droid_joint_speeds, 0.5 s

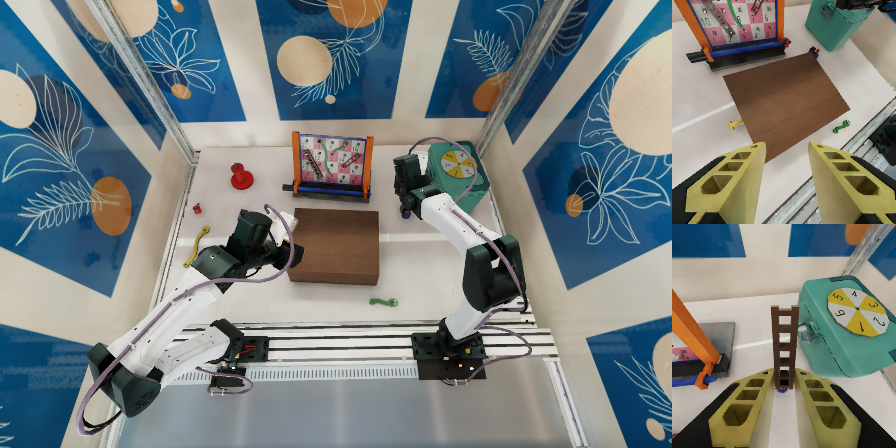R joints 20 96 72 -20 29 18, 453 -234 188, 74 -26 -61, -25 -96 10, 17. L joints -35 55 52 -42 8 -9, 220 118 218, 49 -51 -71, -53 -82 22, 41. Camera -146 7 973, 50 0 -87, -2 -100 -1

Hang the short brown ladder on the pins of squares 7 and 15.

[0.18, 0.15, 0.09, 0.20, 0.10, 0.40, 1.00, 0.01, 0.02, 0.01, -0.01, 0.01, 0.02, 0.56]
